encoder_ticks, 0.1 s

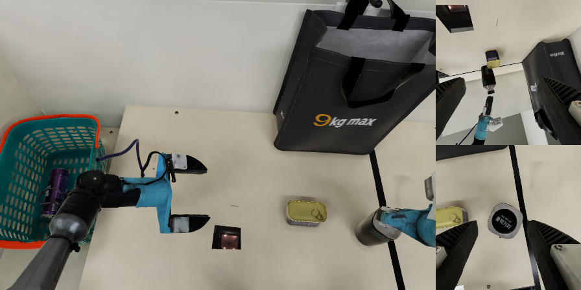R joints -11 62 -58 2 64 -2, 260 -331 333, 43 -7 -90, -17 -99 -1, 66. L joints 0 84 -50 -65 63 -55, 298 100 308, 25 -80 -55, 96 14 24, 91. Camera 46 59 974, 50 2 -87, 6 -100 2
1924,2755,1387,2065,2775,2027,66,2048,3004,1480,1306,2761,1421,91

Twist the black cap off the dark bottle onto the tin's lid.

1926,2820,1368,2060,2781,2036,66,2048,3004,1480,1306,2761,1421,92
